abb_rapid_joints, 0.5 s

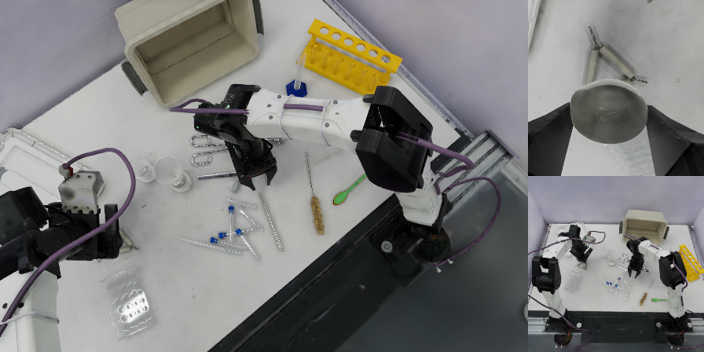R joints 29 123 96 -70 -6 48, 292 -93 52, -14 4 -99, 33 94 -1, 30. L joints -8 110 87 -51 11 30, 394 237 95, 26 -22 -94, -65 -76 0, 64. Camera 149 5 791, 19 -15 -97, -64 -77 -1
T_ROB_R: MoveAbsJ [28.8,123.0,95.8,-69.8,-5.6,48.4], vmax, fine, tool0;
T_ROB_R: g_MoveTo 30.2;
T_ROB_L: MoveAbsJ [-8.2,109.6,87.1,-50.8,10.7,30.3], vmax, fine, tool0;
T_ROB_L: g_MoveTo 64.4;

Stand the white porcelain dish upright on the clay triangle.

T_ROB_R: MoveAbsJ [29.3,124.0,97.1,-70.7,-7.7,48.1], vmax, fine, tool0;
T_ROB_R: g_MoveTo 29.8;
T_ROB_L: MoveAbsJ [-7.4,109.8,86.9,-50.6,10.7,30.2], vmax, fine, tool0;
T_ROB_L: g_MoveTo 59.0;
